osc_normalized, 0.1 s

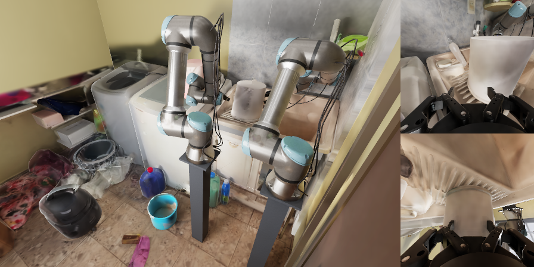R 585 65 911, -45 78 -42, -87 -48 4, 88. L 505 294 910, 67 -50 -55, -60 -80 0, 88. Camera -656 -177 1442, 71 42 -56, 51 -86 0

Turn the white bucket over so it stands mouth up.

[-0.001, 0.003, 0.000, 0.000, 0.000, 0.000, -1.00, 0.005, -0.008, 0.000, -0.003, -0.002, -0.007, -1.00]
